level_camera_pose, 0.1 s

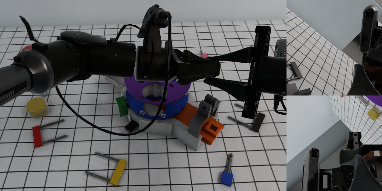R 116 318 321, -82 29 49, -9 77 -63, 32. L 108 315 321, 98 19 9, 19 -61 -77, 32. Camera 581, -2 77 63, 100 2 0
R529579330418529549491577437032 L527579330598519509519439423032

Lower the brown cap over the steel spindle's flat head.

R529579330418529549491577437000 L527579330598519509519439423045
